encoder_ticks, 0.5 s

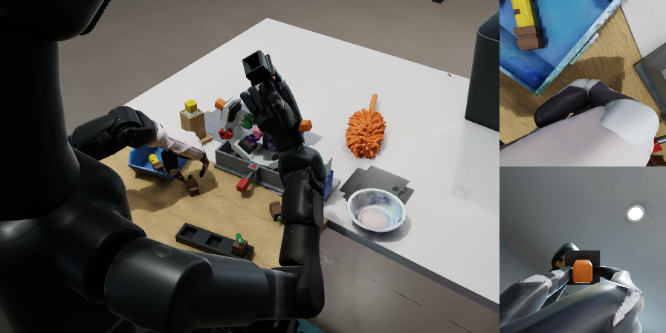R joints -45 -11 20 13 92 11 46, 399 -87 402, -43 -6 90, 65 68 36, 19, tips -14 91 166, -12 129 173, -20 99 121, -39 101 117, -57 106 111. L joints -36 34 -32 -18 52 14 -59, 427 139 40, -4 -7 -100, 83 -56 1, 36, tips 8 97 164, 7 153 176, 24 114 117, 31 107 108, 55 106 110. Camera -214 -485 834, 62 44 -65, 57 -82 -2
1535,1928,2272,2196,3093,2172,2573,19,-14,91,166,-12,129,173,-20,99,121,-39,101,117,-57,106,111,1639,2431,1684,1848,2644,2212,1373,36,8,97,164,7,153,176,24,114,117,31,107,108,55,106,110

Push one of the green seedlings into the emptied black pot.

1535,1928,2272,2196,3093,2172,2573,0,-14,91,166,-12,129,173,-20,99,121,-39,101,117,-57,106,111,1675,2417,1697,1895,2652,2169,1422,41,8,98,164,7,153,176,24,114,117,31,107,108,55,106,110
